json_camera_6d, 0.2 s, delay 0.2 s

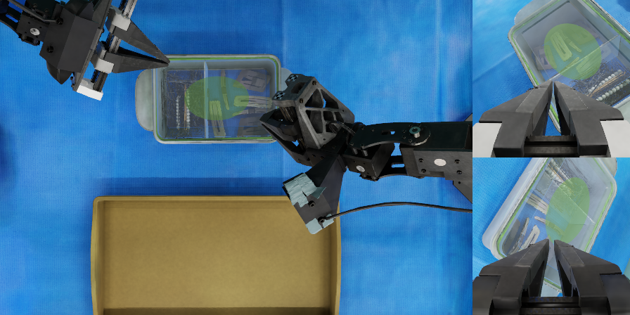R 46 -47 571, -69 -18 70, -46 -64 -62, 0. L -102 -133 566, 81 25 52, -45 85 28, 0. Camera 699, 2 0 -100
{"right": {"position": [0.046, -0.047, 0.571], "rotation": [-0.563, 0.744, -0.361, -0.455, -0.643, -0.615], "gripper": 0.000}, "left": {"position": [-0.102, -0.133, 0.566], "rotation": [0.371, 0.465, -0.804, -0.448, 0.848, 0.284], "gripper": 0.000}}

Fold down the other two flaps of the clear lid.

{"right": {"position": [0.098, -0.081, 0.590], "rotation": [-0.526, 0.127, -0.841, -0.048, -0.992, -0.120], "gripper": 0.000}, "left": {"position": [-0.162, -0.093, 0.593], "rotation": [0.548, 0.007, -0.836, 0.005, 1.000, 0.012], "gripper": 0.000}}
